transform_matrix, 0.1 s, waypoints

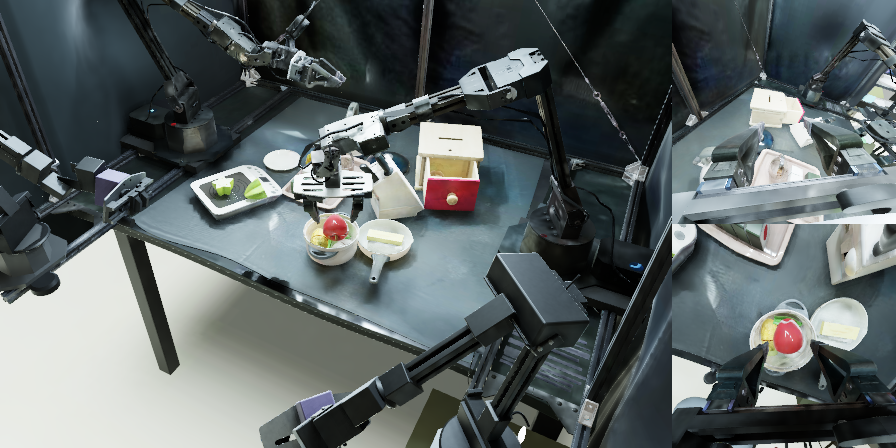R -166 -53 85, 25 9 -96, 45 -89 4, 59. L 117 90 241, 27 -95 -17, -91 -31 28, 59. Camera -948 -481 799, 68 37 -63, 48 -88 0
right matrix: 0.858 0.448 0.250 -0.166 0.441 -0.893 0.087 -0.053 0.263 0.035 -0.964 0.085; gripper: 0.059
left matrix: 0.316 -0.909 0.270 0.117 -0.084 -0.311 -0.947 0.090 0.945 0.276 -0.175 0.241; gripper: 0.059

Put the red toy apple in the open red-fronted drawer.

right matrix: 0.863 0.444 0.241 -0.167 0.433 -0.896 0.102 -0.051 0.261 0.017 -0.965 0.077
left matrix: 0.315 -0.910 0.270 0.117 -0.084 -0.311 -0.947 0.089 0.945 0.276 -0.174 0.241
